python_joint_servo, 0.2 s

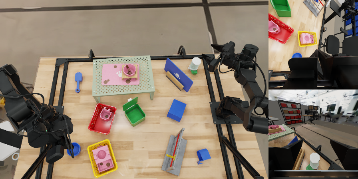R joints -101 52 24 7 -55 -18, 280 -374 215, 69 69 -20, 71 -71 1, 79. L joints -51 61 65 -59 -10 -67, -189 267 247, -33 -50 -80, -86 -20 47, 0. Camera -308 7 1020, 43 0 -90, -2 -100 -2
right.servo_j([-1.764, 0.906, 0.410, 0.128, -0.959, -0.308])
right.gripper.move(0.079)
left.servo_j([-0.894, 1.061, 1.135, -1.028, -0.183, -1.163])
left.gripper.move(0.000)

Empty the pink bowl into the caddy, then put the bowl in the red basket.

right.servo_j([-1.762, 0.906, 0.409, 0.132, -0.957, -0.308])
